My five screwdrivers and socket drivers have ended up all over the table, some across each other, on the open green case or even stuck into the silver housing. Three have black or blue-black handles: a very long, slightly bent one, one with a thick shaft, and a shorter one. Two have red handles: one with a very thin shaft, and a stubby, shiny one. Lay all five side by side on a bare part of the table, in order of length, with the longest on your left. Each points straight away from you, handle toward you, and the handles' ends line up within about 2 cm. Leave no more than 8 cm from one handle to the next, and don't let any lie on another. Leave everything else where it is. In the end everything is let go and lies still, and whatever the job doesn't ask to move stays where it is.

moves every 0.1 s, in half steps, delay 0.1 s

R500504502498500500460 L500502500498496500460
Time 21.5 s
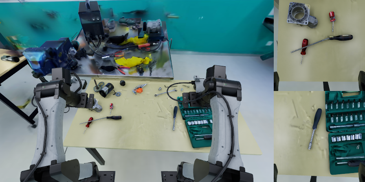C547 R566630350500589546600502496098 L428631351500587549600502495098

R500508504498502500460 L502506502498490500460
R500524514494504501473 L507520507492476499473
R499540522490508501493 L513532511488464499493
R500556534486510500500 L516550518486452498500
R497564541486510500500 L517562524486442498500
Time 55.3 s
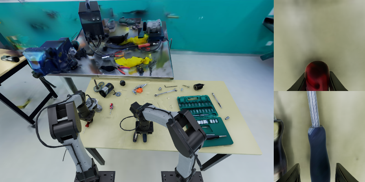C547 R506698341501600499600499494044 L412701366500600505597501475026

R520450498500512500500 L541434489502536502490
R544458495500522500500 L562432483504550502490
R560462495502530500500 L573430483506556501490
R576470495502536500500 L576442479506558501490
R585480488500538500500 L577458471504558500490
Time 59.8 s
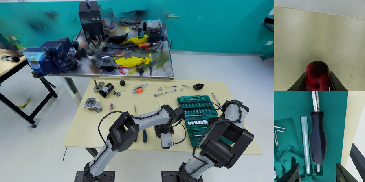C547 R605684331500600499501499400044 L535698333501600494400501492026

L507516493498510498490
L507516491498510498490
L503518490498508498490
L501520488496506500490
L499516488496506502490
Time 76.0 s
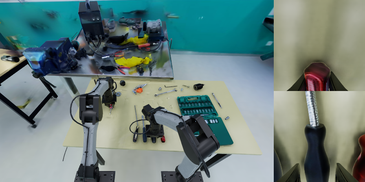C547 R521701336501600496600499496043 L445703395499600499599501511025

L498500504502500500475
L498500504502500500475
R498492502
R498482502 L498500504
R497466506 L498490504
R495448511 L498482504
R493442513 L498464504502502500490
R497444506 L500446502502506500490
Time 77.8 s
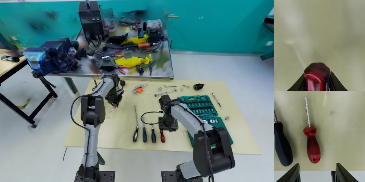C547 R540685339499600500600501491043 L456693389499600499592501461025

R581494485496488496500 L569468454502562498490
R581494487496488496500 L569466456502562498490
R581494487496488496500 L569464456504562498490
R581494487496488496500 L571464453504562498490
R579494489496488496500 L571466449502562498490
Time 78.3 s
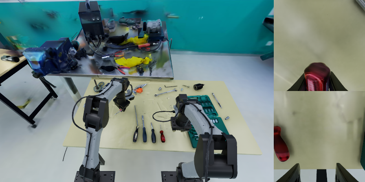C547 R556684338499600500600501491043 L470693381498600499572500430025

R579490491498488496500 L571466451502560498490
R580488495498488496500 L569468452502560498490
R580486499500488496500 L569468450502560500490
R580488499498488498500 L569468450502560498490
R580492499496488498500 L569468450500560498490
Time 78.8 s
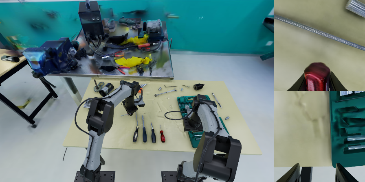C547 R572682337500600501600500491043 L484692373498600500542501409025

R580494497494488499500 L567468450500560498490
R580494497496488498500 L566468448500560498490
R580494497496488500500 L566468446500562498490
R580494497496488500500 L566468446500562498490
R574494497496488500500 L566468446500562498490
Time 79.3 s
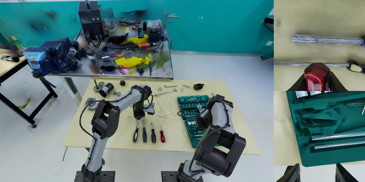C547 R589680336501600502600499491043 L498692365498600501507501400025

R568496498496490500500 L564468448500560498490
R548498496494490503500 L567468450500560498490
R532502496494492503500 L569468452500560498490
R514504496494492503500 L571470453500560498490
R506504497494494503500 L567476450498560502490
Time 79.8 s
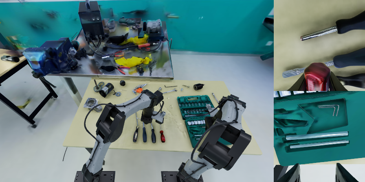C547 R600678336502600502600498494043 L512690357500600504471503404025

R504504500494496503500 L562486446495560505490
R506504499494498503500 L560494445495562507490
R506504499494498503500 L558496443493562507490
R504506500494498503500 L558494443495562507490
R504504498 L560492443495562507490
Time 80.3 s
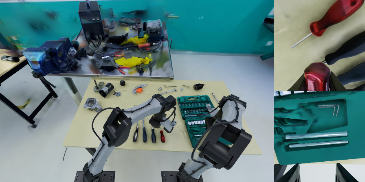C547 R600679336501600501600499496043 L527689349502600505439505421025

R502502496 L560492443495562507490
L558496443495560509490
L556498441493560509490
L548506444493560509490
L542510445493562511490
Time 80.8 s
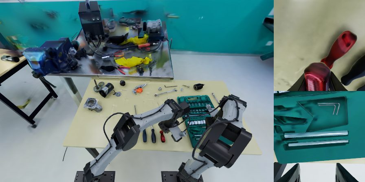C547 R601679335501600500600499496043 L542689340504600506415507448025

L530518450493562511490
L525524455495562509490
L514530462495560509490
L509532473495554507490
L503534477495544507490
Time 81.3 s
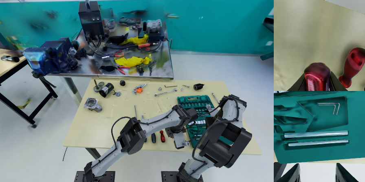C547 R601679335501600499600499496043 L550693334504600506402505480025

L498536480495532507490
L498532480495522507490
L498528480495514507490
L500522482495512505490
L495524478493510505490
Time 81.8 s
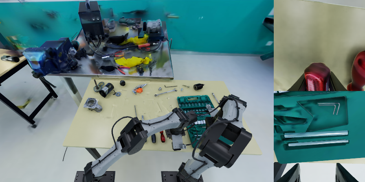C547 R601679335501600499600499496043 L550698334504600506400505494025

L493526479493508507490
L493524479493508507490
L496514480493506505490
L493514479493506507490
L491510477493506507490
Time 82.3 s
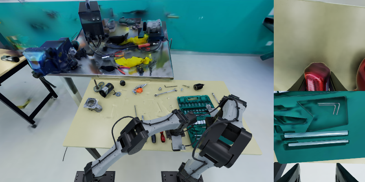C547 R601679335501600499600499496043 L551701334505600506400505495025

L491510477493506507490
L491510477493506507490
L493506477493506507490
L493504479493504507490
L492504483493504507490
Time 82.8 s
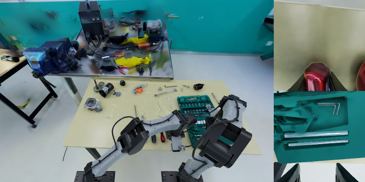C547 R601679335501600499600499496043 L550702333504600505400504497025

L497500490494502503490
L502494498
L502494500
L504496502
L502496504
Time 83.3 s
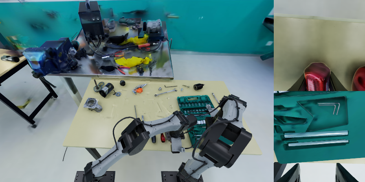C547 R601679335501600499600499496043 L549702331501600502400501498025

L502498504
hold
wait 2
L500500502500500500519
L500500500500500500520
L500500500500500500517
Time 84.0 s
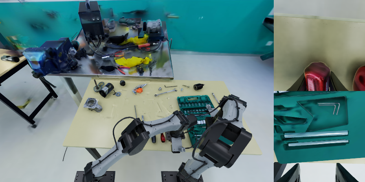C547 R601679335501600499600499496043 L550702331502600502400502498034

hold
hold
hold
L502486500
L504472502
L509448505
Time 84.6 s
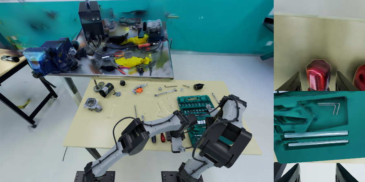C547 R601679335501600499600499496043 L550701331502600502400502498043

L506432503
L488434501498496504500
L466444498495494509500
L437460497493488513500
L426458503493486509500
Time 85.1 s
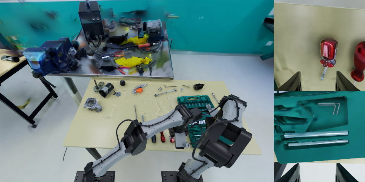C547 R601679335501600499600499496043 L553690332504600503400504498043

L419446510496482502500
L421428515499480494500
L438420517503480488500
L451432514503482488500
L459448511501486490500
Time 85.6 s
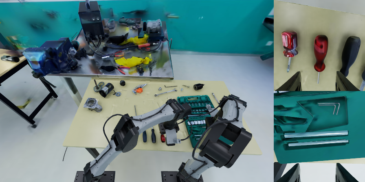C547 R601679335501600499600499496043 L537684334498600499401498489043

L472468505501490494500
L476470503501490494500
L478468503501490494500
L476464503501490492500
L476462505503490492500
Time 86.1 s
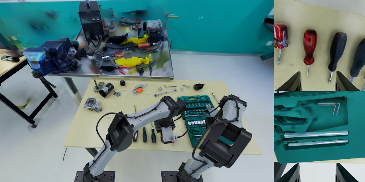C547 R601679335501600499600499496043 L532681335498600497401498485043

L476464505503490492500
L478466505503490494500
L480468504503490494500
L480468504503490494500
L484472500501492494500
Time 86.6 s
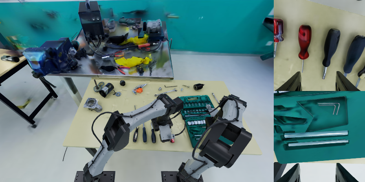C547 R601679335501600499600499496043 L529679336499600497402499481043

L488472499503494494500
L492476499503494494500
L492476499504494496500
L494476501503494494500
L494476501503496494500
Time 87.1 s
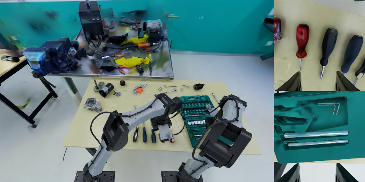C547 R601679335501600500600499496043 L528678336499600497402499480043

L494478501504496496500
L496486500
hold
L498504500
L500504500
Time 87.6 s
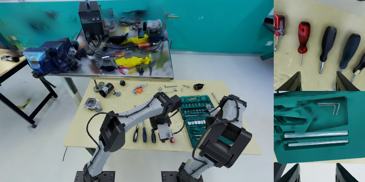C547 R601679335501600500600499496043 L527675336502600499402502478043

hold
hold
hold
hold
hold
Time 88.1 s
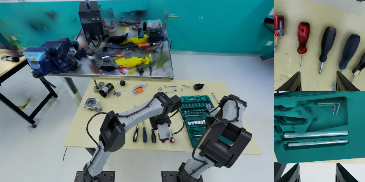C547 R601679335501600500600499496043 L527675336502600499402502478043

hold
hold
hold
hold
hold
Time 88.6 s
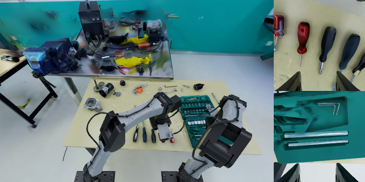C547 R601679335501600500600499496043 L527675336502600499402502478043

hold
hold
